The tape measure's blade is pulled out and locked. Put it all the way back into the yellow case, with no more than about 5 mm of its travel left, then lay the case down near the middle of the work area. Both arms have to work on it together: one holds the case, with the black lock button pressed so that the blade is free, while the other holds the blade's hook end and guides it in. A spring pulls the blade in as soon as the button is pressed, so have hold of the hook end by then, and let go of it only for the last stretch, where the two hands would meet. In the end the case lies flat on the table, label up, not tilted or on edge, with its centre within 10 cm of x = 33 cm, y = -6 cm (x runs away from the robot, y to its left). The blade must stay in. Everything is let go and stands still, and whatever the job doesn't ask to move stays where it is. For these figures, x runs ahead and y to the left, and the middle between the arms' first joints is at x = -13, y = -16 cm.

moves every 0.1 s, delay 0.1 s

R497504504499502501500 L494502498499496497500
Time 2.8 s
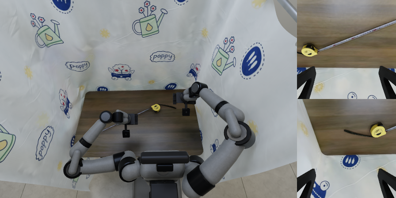C558 R556716379500596529400500501089e586635296 L468735355501595532400501498089e411702277

R495508508499505500500 L488506496498492495500
R491514513499508501500 L479510494496487492500
R487517515498509501500 L474513492495483490500
R488519516498509501500 L472514492495482489494
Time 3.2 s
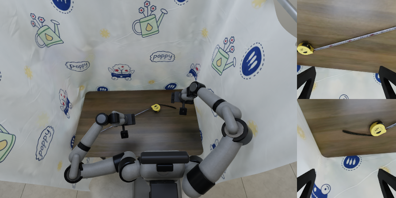C558 R553720383500596527401497511089e584636300 L461738354505595530402510483089e412707271

R486519516498509501500 L473514491494482489494
R486519515498509501500 L473515492494482489493e509526476
R486519515498509501500 L474515492495482489500e510527477
R486520514498510502500 L475510494497483490495
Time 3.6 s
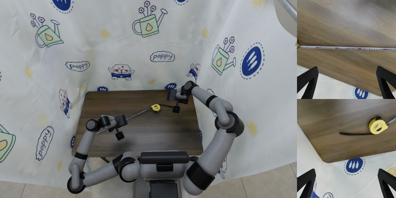C558 R547728389501597524403495524089e581639309 L451745350515596524412524458080e415715261

R486520514498510502500 L474509494497483491500
R487521513498509501500 L473514493495482490500
R487521513498509501500 L474517491494482489500
R486521512498509502500 L475517491495483489495e513518485
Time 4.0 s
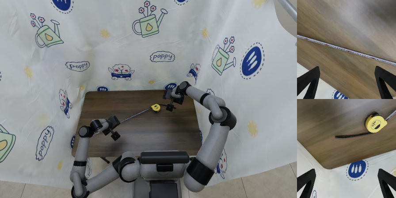C558 R542736394501598521408493538089e578644316 L441748348521595524428532439078e420722254

R486521512498510502500 L475517491495483489495e514519486
R486522512498510501500 L475515493495482490494
R486522511497509501500 L473512495496482491500
R486523510497509502500 L475516493495483490495
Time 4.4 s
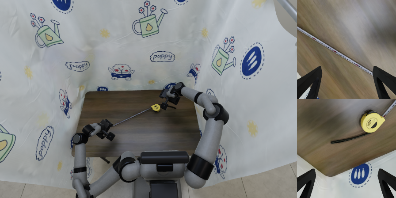C558 R537744398501598517414492550089e574649324 L431753345529593525449537422070e424727249

R486523510498510502500 L476518491495483489500
R487523509498509501500 L477518491495483489495e512514493
R485523508498509502500 L477518492495482489500e512515495
R486523508498510502500 L476516494495482489500
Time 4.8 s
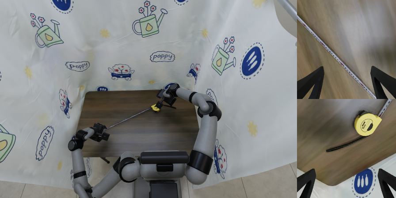C558 R531752403500599515422491562089e571656330 L422761341538589526475536410064e427731246

R487524508497510502500 L475515495496483490500
R486524508497509501500 L477517494496483490495
R485524507497509501500 L477517494496483490495
R485524505497509502500 L477517494496483489494
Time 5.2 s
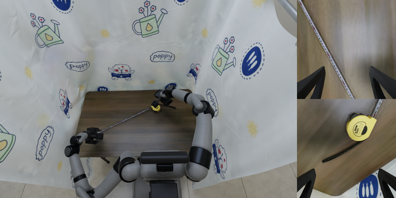C558 R527762406500599511432492572089e567664335 L412767339543585530502532405060e430734245

R485524505498509502500 L478518494496483489500
R487524506498510502500 L477517495496483490495e506509503
R486523505498509502500 L479516496496484490500e505509504
R490515502498505501500 L486510497497490494500
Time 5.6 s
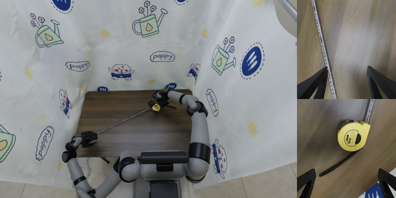C558 R522771409498600509442491581089e563672338 L403774337548580536528525407054e431735245

R492513501498504501500 L489508497498492495500
R494511504499505501500 L489509498498491495500
R494512503499506501500 L488511497497490495500
R493511501498504501500 L491508498498493496500
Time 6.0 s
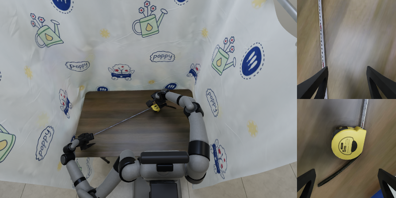C558 R519776410497600507448492585089e560677340 L399778335549578539541519411054e432737246

R495507501 L494504500499495497500
R497504501500502500500 L494504500499496498495
R498504501 L495504500500496498495
R497504502500502500500 L494505499499495497500
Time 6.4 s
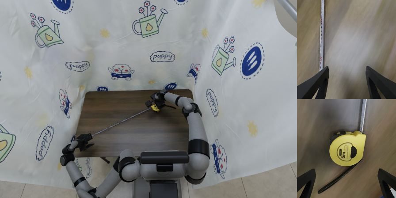C558 R518778409497600506450493586089e559680341 L397779335550577540545517412049e432737247

R496504502 L495504499499495497500
R497503502500502500500 L495504500499496498500
R497503502 L495504500500496498500
R499502502 L497502500
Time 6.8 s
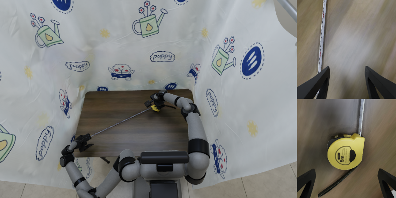C558 R517779410496600506452493588089e558681341 L395781334550576542550514414049e432737247

hold
hold
hold
hold
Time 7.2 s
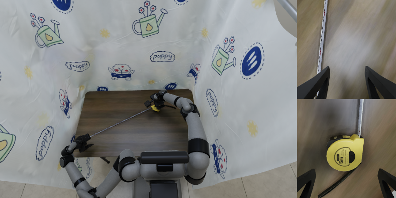C558 R517780410496600506452493588089e557682341 L395781334550576542551514415049e432738247

hold
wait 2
R498509498
R497519496
R497517495
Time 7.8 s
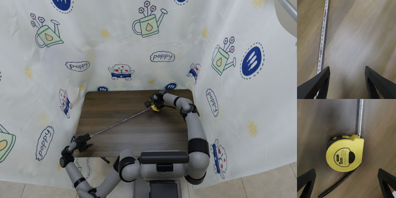C558 R516783409496600506453493588089e557683341 L395781334550575543551514415049e432738247

R498515497
R501514502
R501514502
R499514498
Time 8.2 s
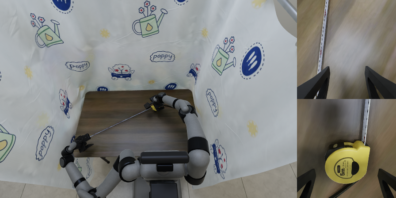C558 R517789409497600505454494588089e555687342 L395781334550575543551514415049e432738247

R497508499
R498506501
R499507502
R498508501
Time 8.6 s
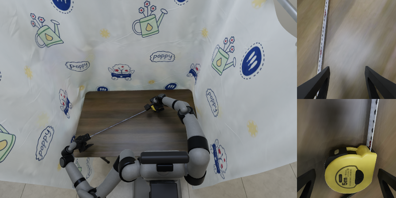C558 R517792409497600505453494588089e554690342 L395781334550575543551514415049e432738247

R497508500
R498506500
R498503501
R499500501
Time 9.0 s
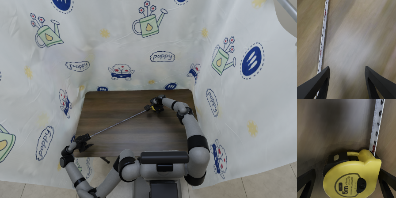C558 R516794409497600505453494588089e554692342 L395781334550575543551514415049e432738247

R498499501501500500460
R499499501501500500460
R498500501501500501460
R499500500500500501460
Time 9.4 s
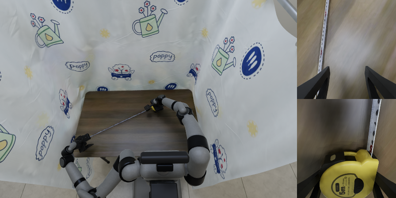C558 R516794409497600506453493588066e553692342 L395781334550575543551514415049e432738247

R500500500500500500460
R500500501500500500460
R500500500
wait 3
R500496500
R500493500
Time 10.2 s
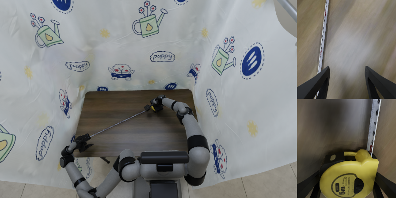C558 R516794409496600506453493588066e554692342 L395781334550575543551514415049e432738247

R505493500
R513493502
R527496503500499499490
R531497502
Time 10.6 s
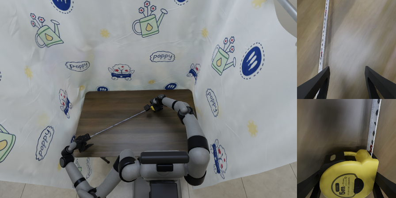C558 R517792408495600505451493587066e556690342 L395781334550575543551514415049e432738247

R528498502
R522499502501499499490
R517501501
R515502501
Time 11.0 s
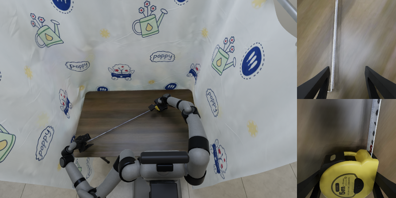C558 R525792408495600505450494587066e560689341 L395781334550575543551514415049e432738247

R514502501501499500490
R513502501
R513502500
R512502500
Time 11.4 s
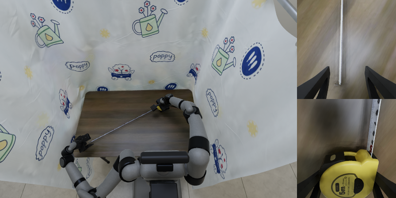C558 R529793409495600505450493586066e562689341 L395781334550575543551514415049e432738247

R511503500
R510503500
R508503500
R507502500
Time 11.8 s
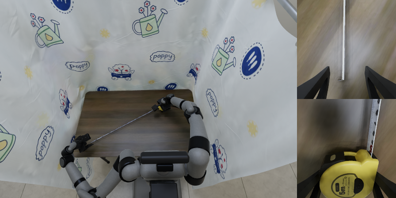C558 R531793409494600505450493586066e563689341 L395781334550575543551514415049e432738247

R505501500
R505501500
R506501501
R506501501
